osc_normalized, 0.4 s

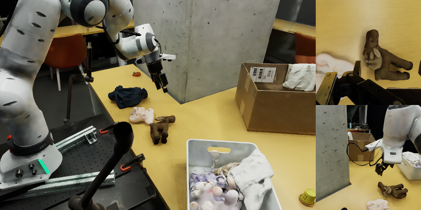R 618 166 223, 17 -29 -94, -8 -96 28, 89. Camera 116 -721 803, 39 74 -55, 88 -47 0

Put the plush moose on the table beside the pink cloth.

[0.002, 0.001, -0.003, 0.000, 0.000, 0.000, -1.00]
